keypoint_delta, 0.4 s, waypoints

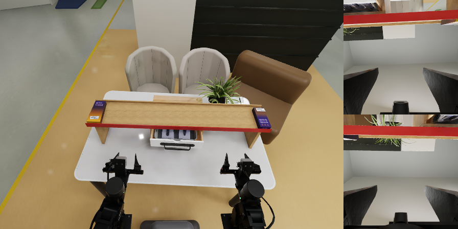R 320 744 369, 0 3 100, -100 2 0, 84. L -183 747 365, 4 10 99, -100 -4 4, 75. Camera 1095, 2 77 63, 100 -3 0

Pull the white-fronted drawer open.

L563491586552612466491587464
